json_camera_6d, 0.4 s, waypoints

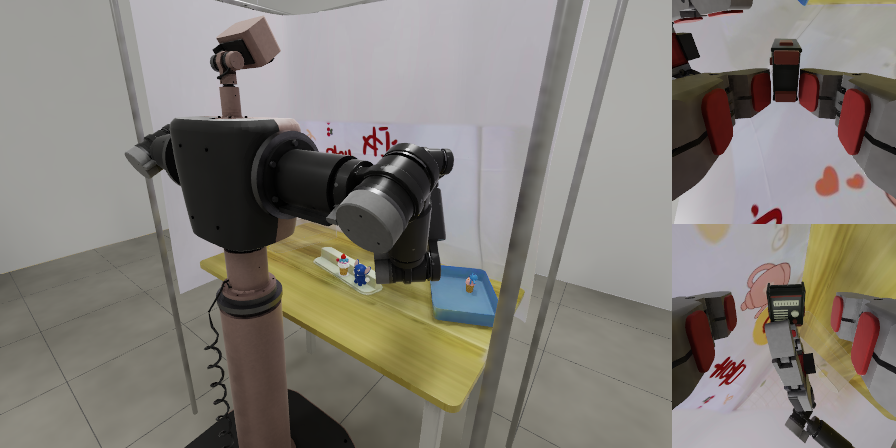R 187 -57 1152, -15 21 97, -46 85 -26, 105. L 163 -63 1214, 96 12 -27, 22 33 92, 25. Camera 572, 0 -94 -34
{"right": {"position": [0.187, -0.057, 1.152], "rotation": [0.878, 0.478, 0.032, -0.455, 0.853, -0.256], "gripper": 0.105}, "left": {"position": [0.163, -0.063, 1.214], "rotation": [-0.200, 0.936, -0.290, 0.217, 0.331, 0.918], "gripper": 0.025}}

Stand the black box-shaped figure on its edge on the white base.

{"right": {"position": [0.207, -0.061, 1.157], "rotation": [0.893, 0.450, 0.034, -0.417, 0.852, -0.315], "gripper": 0.106}, "left": {"position": [0.125, -0.031, 1.202], "rotation": [-0.430, 0.903, 0.020, 0.309, 0.126, 0.943], "gripper": 0.025}}
